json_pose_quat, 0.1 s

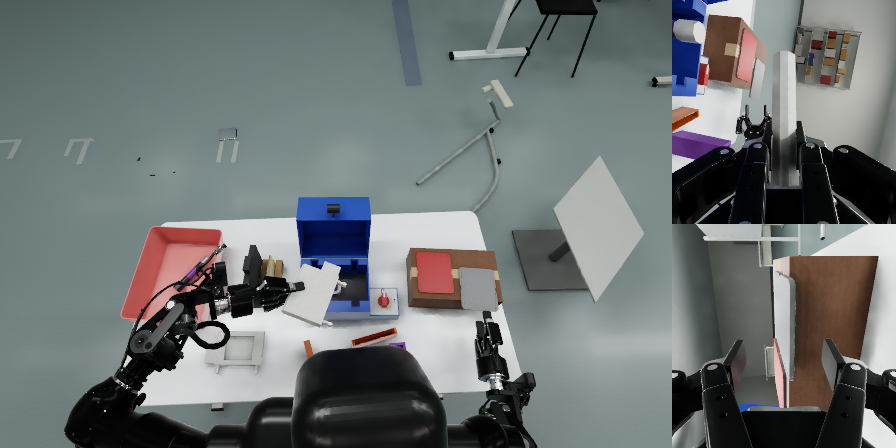R 305 -408 104, 98 -10 -15, -15 2 -99, 64. L 343 91 292, 24 -95 -22, 15 -18 97, 19. Camera 32 2 1157, 49 -1 -87, -3 -100 -1
{"right": {"position": [0.305, -0.408, 0.104], "rotation": [0.437, -0.506, 0.565, -0.483], "gripper": 0.064}, "left": {"position": [0.343, 0.091, 0.292], "rotation": [0.624, 0.768, 0.137, 0.046], "gripper": 0.019}}

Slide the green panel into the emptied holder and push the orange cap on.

{"right": {"position": [0.324, -0.409, 0.106], "rotation": [0.439, -0.505, 0.564, -0.484]}, "left": {"position": [0.343, 0.091, 0.291], "gripper": 0.000}}
